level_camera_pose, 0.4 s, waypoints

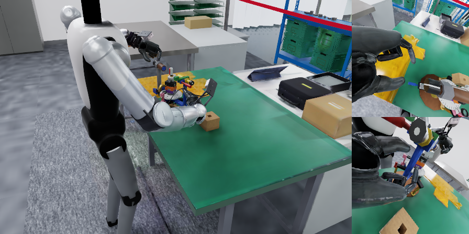R 55 579 1225, -63 -30 72, 42 64 64, 45, tips 78 128 72, 41 140 146, 26 100 68, 2 107 72, -20 113 68. L -117 520 1523, 31 70 -64, -95 18 -26, 42, tips 54 -121 97, 5 -138 150, -8 -97 68, -29 -99 69, -49 -97 67. Camera 768, 0 51 86, 100 0 0
R514645556437470572542564564045t500500500i500500500m500500500r500500500l500500500 L471630631531570436405518474042t500500500i500500500m500500500r500500500l500500500

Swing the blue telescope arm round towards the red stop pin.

R512645555437470572542564564050t499500500i500499500 L471630631531570436405518474045
